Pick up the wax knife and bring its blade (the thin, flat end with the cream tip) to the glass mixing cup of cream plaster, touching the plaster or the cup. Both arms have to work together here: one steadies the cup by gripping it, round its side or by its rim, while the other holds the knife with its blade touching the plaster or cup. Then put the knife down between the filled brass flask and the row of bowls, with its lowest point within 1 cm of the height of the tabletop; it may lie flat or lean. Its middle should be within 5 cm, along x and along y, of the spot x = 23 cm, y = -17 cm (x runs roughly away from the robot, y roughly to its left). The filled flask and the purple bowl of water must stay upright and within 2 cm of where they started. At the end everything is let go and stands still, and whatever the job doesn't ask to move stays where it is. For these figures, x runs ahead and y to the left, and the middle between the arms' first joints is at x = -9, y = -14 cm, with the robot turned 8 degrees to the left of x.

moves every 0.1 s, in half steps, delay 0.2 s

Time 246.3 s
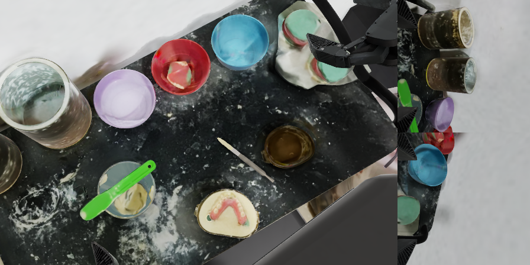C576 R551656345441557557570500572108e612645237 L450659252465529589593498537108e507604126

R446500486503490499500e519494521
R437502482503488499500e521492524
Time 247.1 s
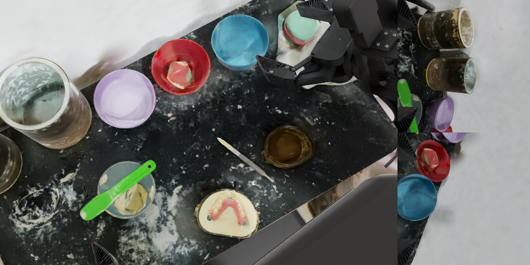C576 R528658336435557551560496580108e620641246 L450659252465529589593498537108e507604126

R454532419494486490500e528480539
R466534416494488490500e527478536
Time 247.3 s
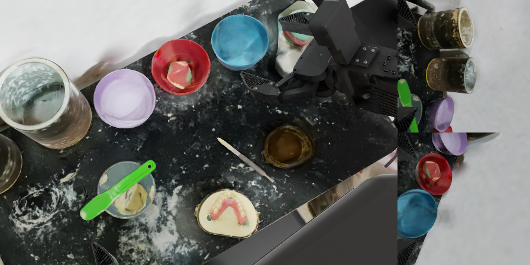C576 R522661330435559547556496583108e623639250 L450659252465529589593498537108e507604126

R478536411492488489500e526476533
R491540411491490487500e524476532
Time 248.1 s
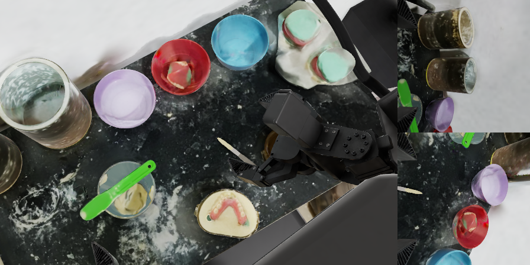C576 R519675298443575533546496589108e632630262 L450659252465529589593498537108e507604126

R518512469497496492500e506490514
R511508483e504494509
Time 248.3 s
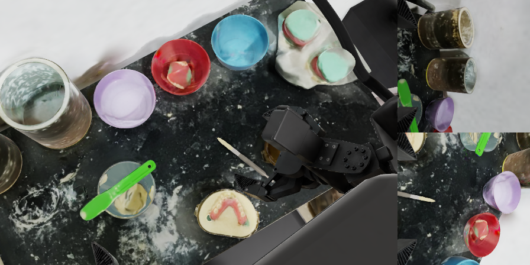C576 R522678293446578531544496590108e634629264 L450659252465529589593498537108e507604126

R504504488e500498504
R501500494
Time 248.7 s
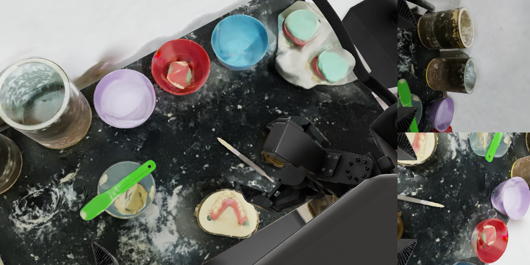C576 R524679289448580530543495590108e635627265 L450659252465529589593498537108e507604126

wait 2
R497506501499500497460 L509506504
R495514502499500497460 L517514506
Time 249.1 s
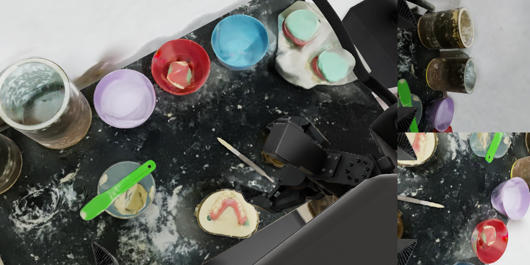C576 R524679289448580529543495590108e635627265 L450659252465529589593498537108e507604127

R489520504500500500460 L533528514e465514494
R491522500499500502460 L544538520e455522495
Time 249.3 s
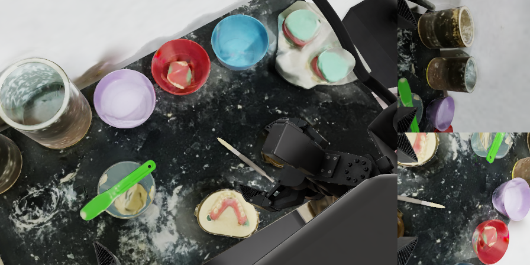C576 R524680289448580529543495590096e634628265 L451659253466529589593498536108e507604126

R492528498499500502460 L567550527500502500500
R496536498498500499460 L571554529
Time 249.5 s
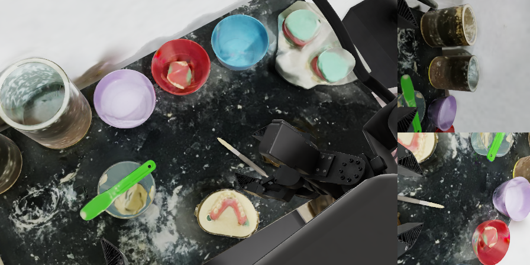C576 R522682290448580530543495590067e633628265 L453662254464529589593499538108e505606126

R500540496497500496472e501496512 L570554531503498499500e482548518
R499534497498500499486e502494514 L563550530e469550518
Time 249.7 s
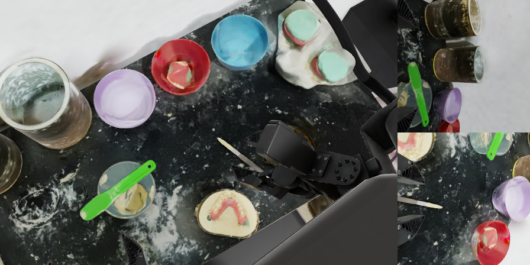C576 R522684290448580530543495590042e633628265 L460668256465529589593500537108e503609127

R501526503500500500495 L561544526
R502522496 L547536522500500500500
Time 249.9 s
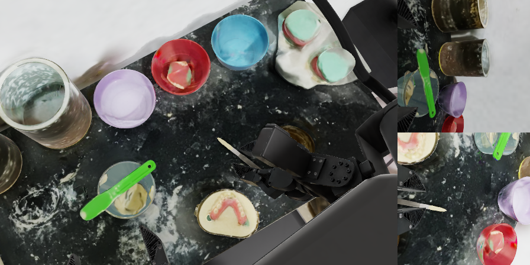C576 R521688289448580529543495590025e633628266 L466673259463528588592500539108e502613129

R502514496501500498478 L530524515e479528512
R502508496500500500478 L521516511e463524506
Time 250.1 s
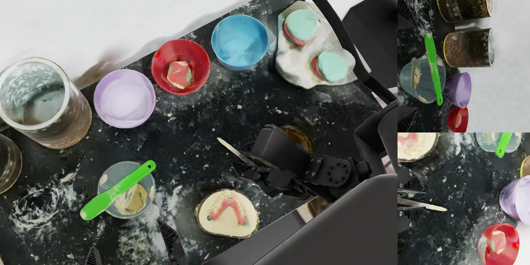C576 R521690290448580529543495590022e634627267 L472677261464528589592500538108e501617131

R502504501500500500486 L514508507
R503504499498500499492 L507504504
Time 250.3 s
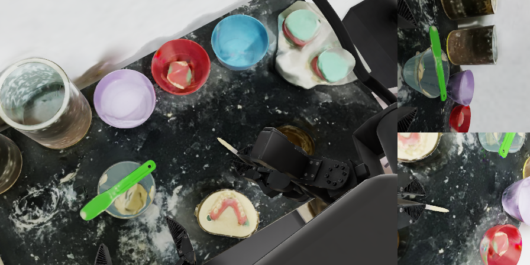C576 R521691289448580530543495590012e634627266 L474679262462528588592500539108e499619132

R502502501498500499492
R502502501501500498492
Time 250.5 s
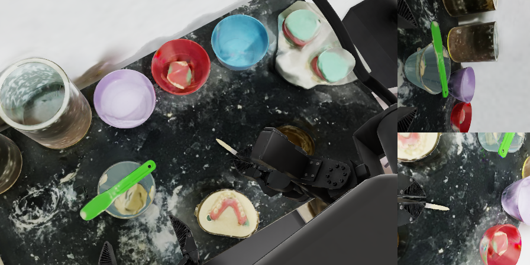C576 R521691289448580530543495590009e634627266 L475680263463528589592500539108e497621132

hold
hold
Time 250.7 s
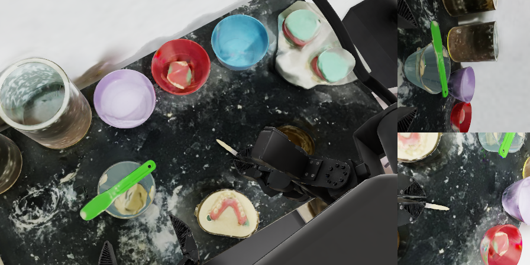C576 R521691289448580529543495590009e634627267 L475680263463528589592500539108e497621132

hold
hold
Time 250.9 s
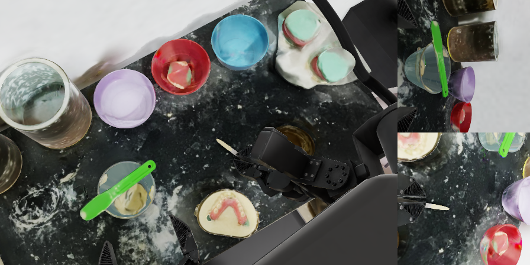C576 R521691290448580530543495590009e634628266 L475680263463528589592500539108e497621132

R494488504 L497508510
R487472509 L492516521
R463444520493492496492 L486522538
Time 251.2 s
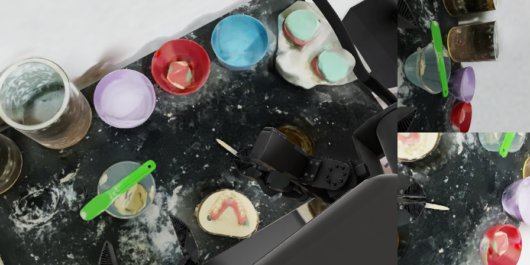C576 R521691289449581530543495590009e633628266 L475680263463528589592500539108e497621133

R444422530487486495492 L479526550e471550535
R433416549485484495492e384526637 L478522554e463552537
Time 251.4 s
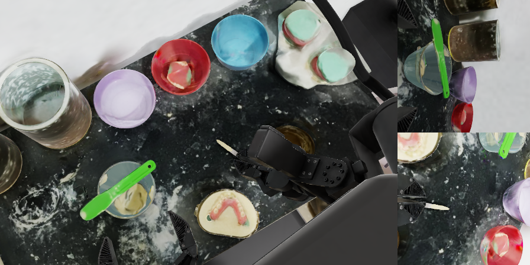C576 R521689288451583526541496591009e629631267 L474682266463528589592500538108e497624135

R434428543479480489492e399464687 L480516553
R442438536476476481492e400426698 L486510540
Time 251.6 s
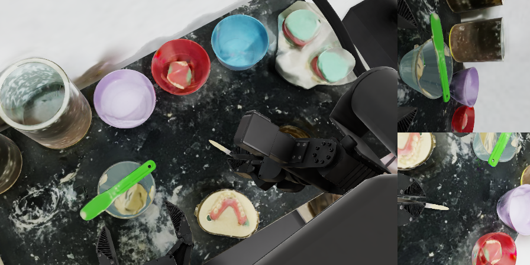C576 R516683289451586518537501593009e620637273 L472685270463528588592500539108e495629138

R441442533476476477492e392410674 L487508529
R439448519478478478492 L495504515500500500467e474514512
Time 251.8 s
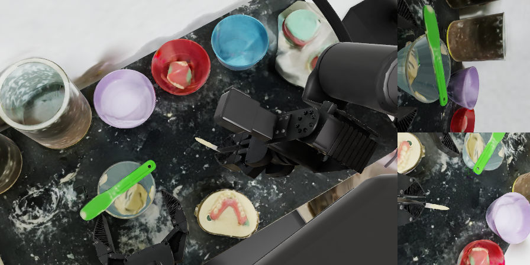C576 R511677290454589506530509595009e611635288 L470687275463528589592500539108e492632141

R437454504479480480493 L497500505500500500467e469508504
R430462474476482481493e384422576 L503498504502502501472
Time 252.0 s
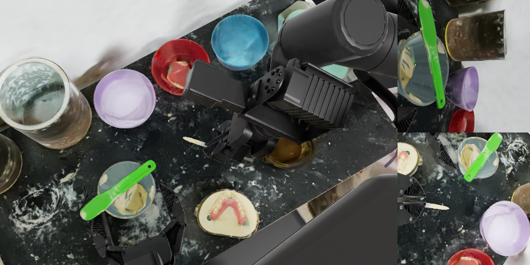C576 R506673291461592493523517596009e600627304 L469688277463528588592500539107e491634143

R426468456475484478493e378420560 L502498501502500501485
R427476436478486478493 L502500501500500500492
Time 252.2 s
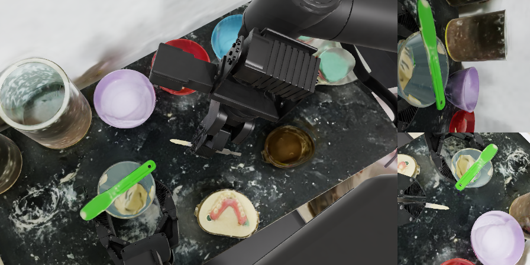C576 R500669289469593481517525595009e589620313 L469688278463528589592500539087e489635143

R427484423479490480493 L502500501500500500492
R438490424482492482493 L500500500500500500492e484502501
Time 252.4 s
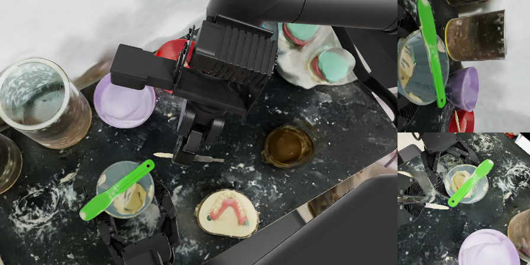C576 R492666283478593470514534593009e577613317 L469688278463528589592500539084e488635143

R446492435483494485493e405460493 Le482502500
R460494455489496490493e433462495
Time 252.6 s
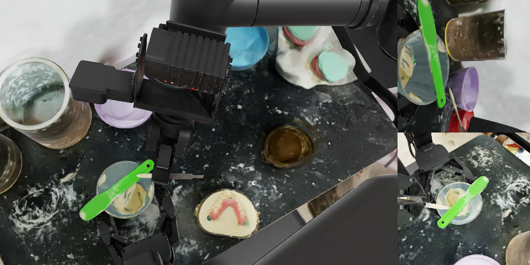C576 R486664275485591462514540591009e565610318 L469688278463528589592500539084e488635143

R472496475495498493493
R487498487
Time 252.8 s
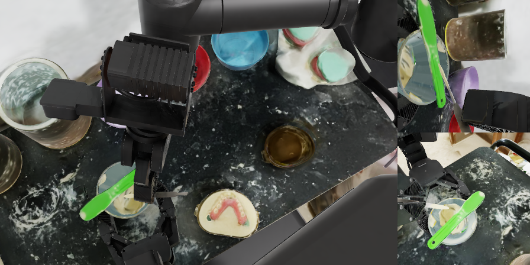C576 R481664269490589456514545588008e556607317 L469688278463528589592500538084e487635143

R496498496
R498498499
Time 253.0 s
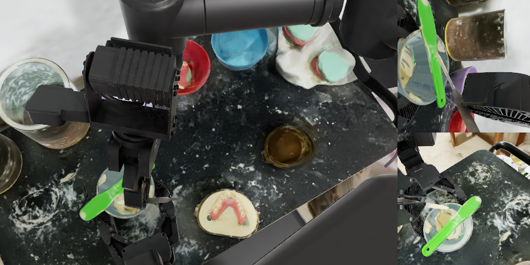C576 R479664267493589455515546588008e553605316 L469688278463528589592500538084e487635143

hold
hold
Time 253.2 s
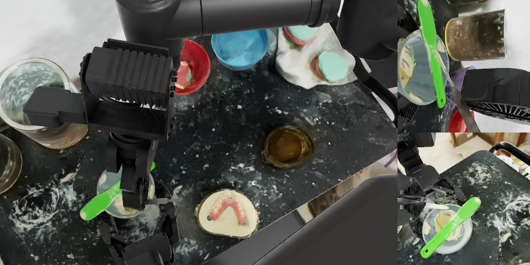C576 R478664267493589454515546588008e552605316 L469688278463528589592500539084e487635143

hold
hold
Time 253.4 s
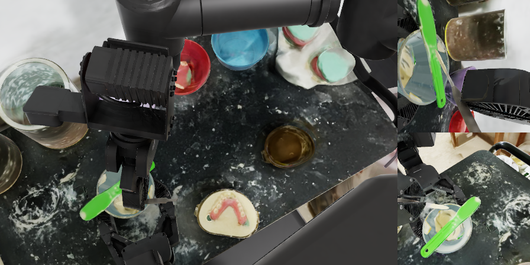C576 R478664267493589454515546587008e552605316 L469688278463528589592500539084e486635143

R496510498
R496522498
R494542499501500498493
R490554497e488520485
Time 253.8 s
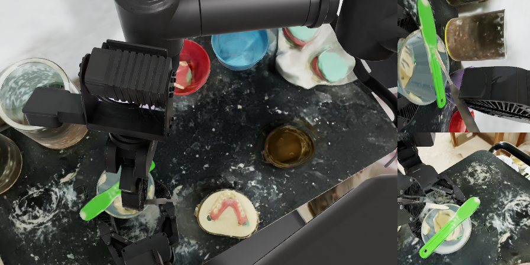C576 R478665267493589455514546588008e552606316 L469688278463528589592500539084e486635143

R487548491e487514487
R488540489
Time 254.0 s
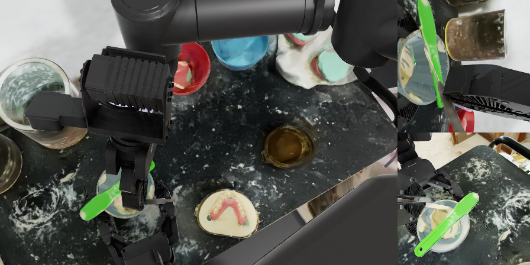C576 R477669267493589455514545588008e551608314 L469688278463528589592500539084e486635143

R489526486
R492516485
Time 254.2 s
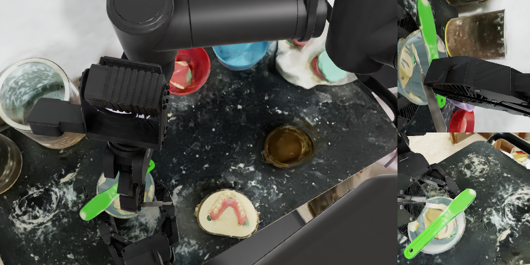C576 R475674266493589455515545588008e549609313 L469688278463528589592500539084e486635143

R496506491e497494501
R497502492e500492504
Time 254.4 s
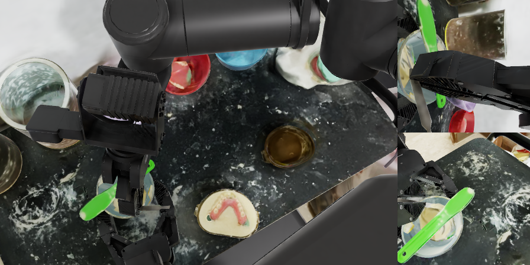C576 R475676265494589455515545588008e548610312 L469688278463528589592500539084e486635143

R498498495 L504498502
R498498495 L504500502
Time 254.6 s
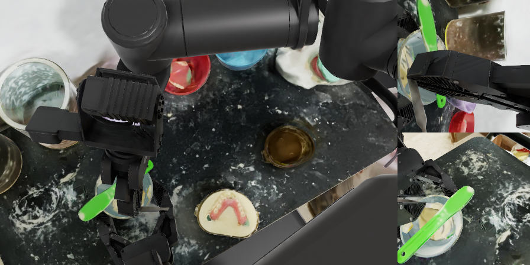C576 R474677265494589455515545588008e547610312 L469688278462528588592500539084e486635143

R498498495 L504500502
R499498493
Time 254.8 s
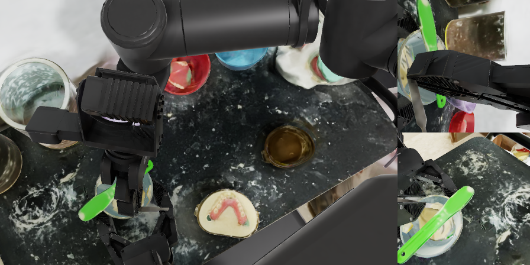C576 R474677265494589455515545588008e547609312 L469688278462528588592500539084e486635143

R498498495
R498498495
R498498495
R498498495
R500498496
R500498496
R500498496
R500498496
R500498496
R499498497
R499498497
R505484503
R511470510
R520442519504502502493
R527424527508502502493
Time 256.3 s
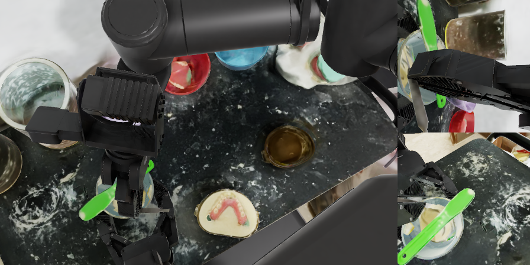C576 R475675264494589454515546587009e548608313 L469688278463528589592500538084e486635143

R537452546519504512493 L496500498
R545488563529508522493
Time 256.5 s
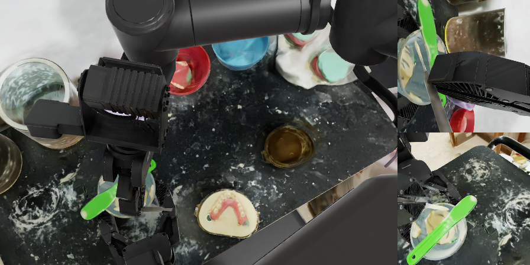C576 R477668265493589454515546587009e551605316 L470688278464528589592500538084e486635143

R551512564530510524493 L498500499500498500524
R550520556529510526493 L498500499500500500524
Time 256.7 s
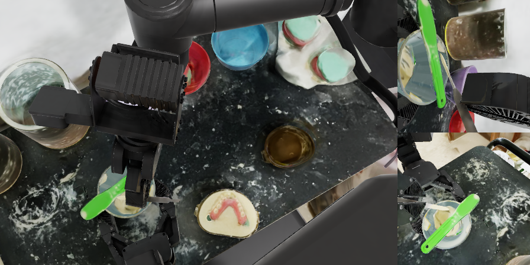C576 R480664270487592462514540591009e558602319 L470688278463528589592500538084e486635143

R548526556530510524493 L500500500500500500520e488500501
R549526554529510523493 L500500500500500500509
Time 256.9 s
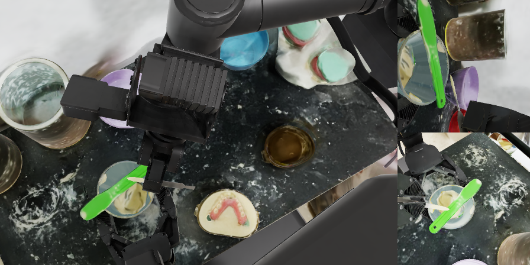C576 R485665276477594473514531594009e569604321 L469688278463528589592500539092e486635144

R548524551528510525493 L506494487
R552526553529512523493 L512492472
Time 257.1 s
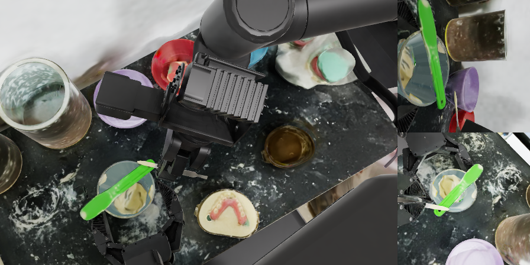C576 R489668282468593484515521597009e581608320 L469688278463528589592500539107e485635143

R554532552529512523493 L522484448
R554536552529510523493 L528476431
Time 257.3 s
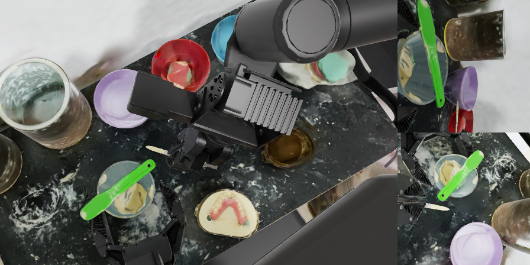C576 R493670287458591496517512598009e592610318 L470687277463527589592500539108e485634142

R552560544521508515493 L530468432
R546582537515508510493 L526462439
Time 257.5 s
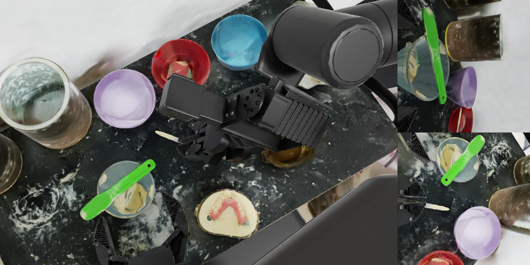C576 R497673293450586507520503598009e603611314 L472684271463527589592500539108e485631139

R538580522509506504493 L519468458
R534568508504502500493 L513480471
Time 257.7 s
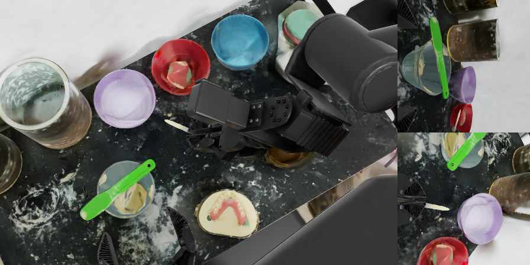C576 R500678298444581515522497597008e612611310 L475681265463527589592500539108e484625134

R519546507 L505490487
R514534507 L501496494
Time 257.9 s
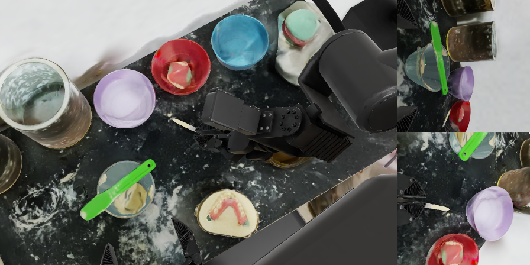C576 R503685299442580518523495597008e617612307 L476678261463527589592500538108e484622131

R507518508
R505510507
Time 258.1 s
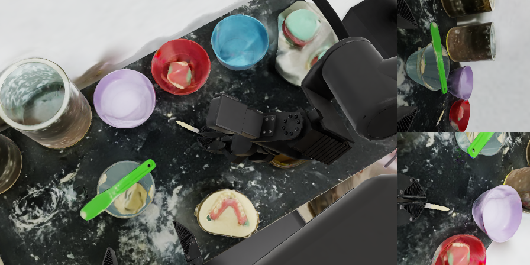C576 R504689300443580518523495597008e618613305 L477677260463528589592500538108e484620130

R504504506
R504504506
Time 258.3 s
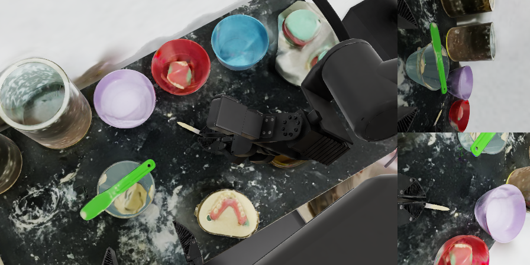C576 R504690300443580518523495597008e618613305 L477677260463527589592500538108e484620130

R505504507
R505504507
